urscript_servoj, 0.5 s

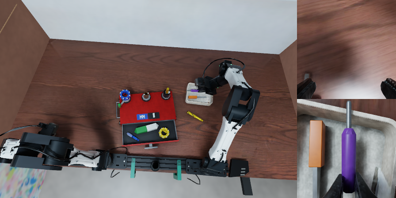R joints -10 135 104 -65 -30 -108, 435 -243 33, 0 50 -87, 100 8 5, 13. L joints 87 104 64 -64 32 108, 96 506 81, 52 -21 -83, -28 -96 7, 63. Camera -15 52 931, 38 1 -92, 7 -100 1
servoj([-0.1716, 2.3612, 1.8124, -1.1260, -0.5237, -1.8814]) # right
rq_move(221) # right
servoj([1.5134, 1.8136, 1.1175, -1.1207, 0.5645, 1.8859]) # left
rq_move(91) # left

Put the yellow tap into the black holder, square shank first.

servoj([-0.1731, 2.3542, 1.8147, -1.1235, -0.3977, -1.8804]) # right
rq_move(182) # right
servoj([1.5713, 1.9749, 1.3622, -1.0923, 0.4548, 1.8953]) # left
rq_move(87) # left
